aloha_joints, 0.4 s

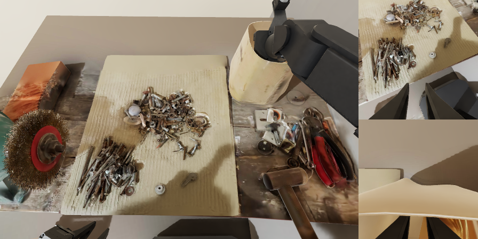R joints -73 1 83 -19 -83 -18 40, 739 -120 117, 58 1 -82, 1 -100 0, 22. L joints 39 -72 -82 136 64 43 -24, 317 242 137, 64 -28 -72, -41 -91 0, 23. Camera 355 109 507, 42 -2 -91, 0 -100 1
[0.685, -1.253, -1.438, 2.375, 1.117, 0.748, -0.420, 0.23, -1.276, 0.017, 1.455, -0.335, -1.445, -0.310, 0.704, 0.22]

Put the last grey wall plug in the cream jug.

[0.685, -1.253, -1.438, 2.375, 1.117, 0.748, -0.420, 0.24, -1.312, -0.019, 1.454, -0.267, -1.444, -0.279, 0.759, 0.23]
